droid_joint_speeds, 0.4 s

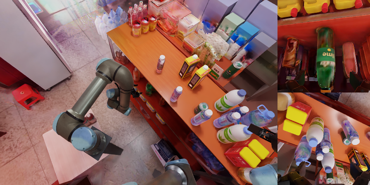R joints 45 -127 110 -96 -71 -41, 372 -364 1227, 48 -1 -87, -1 100 -2, 87. L joints 88 -6 110 -251 -119 18, 573 287 591, 71 -50 -49, 58 82 0, 87. Camera 63 12 1793, 36 20 -91, 49 -87 0

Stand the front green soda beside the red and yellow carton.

[0.00, 0.00, 0.00, 0.00, 0.00, 0.00, 0.00, -0.03, 0.03, -0.06, 0.01, 0.03, -0.03, 0.00]
